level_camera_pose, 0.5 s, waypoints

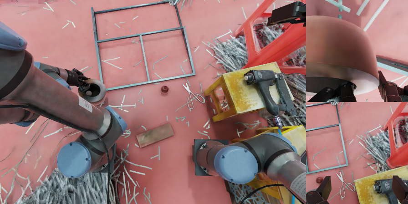R 343 340 292, 1 88 47, 100 0 -1, 87. L -366 826 312, 34 92 18, -50 2 87, 36. Camera 945, 0 97 23, 100 0 0
R586585323501588547600500499087 L408707328534592518450502587036

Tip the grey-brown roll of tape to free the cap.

L437706317490599491439501579000
